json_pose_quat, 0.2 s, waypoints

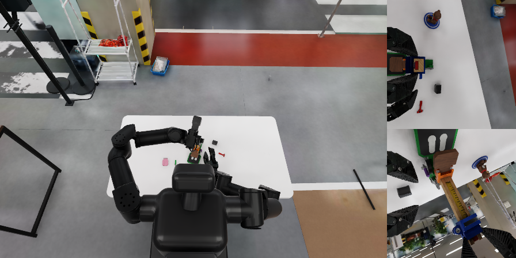R 484 -100 79, 96 13 -23, 26 -42 87, 47. L 498 -25 200, 50 -15 -85, -28 -96 1, 36. Camera -189 -4 1384, 54 0 -84, 1 -100 1
{"right": {"position": [0.484, -0.100, 0.079], "rotation": [0.287, 0.638, 0.455, 0.551], "gripper": 0.047}, "left": {"position": [0.498, -0.025, 0.200], "rotation": [0.041, 0.953, -0.135, 0.267], "gripper": 0.036}}

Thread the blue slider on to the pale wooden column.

{"left": {"position": [0.498, -0.025, 0.193], "rotation": [0.040, 0.954, -0.135, 0.266], "gripper": 0.000}}
